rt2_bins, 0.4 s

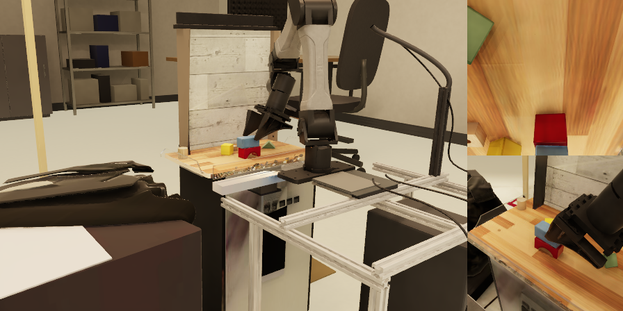R 270 -7 63, 4 41 -91, -100 4 -3, 52. Camera -720 754 324, 79 -56 -25, -58 -82 1

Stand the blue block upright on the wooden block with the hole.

0 128 128 128 128 128 128 70
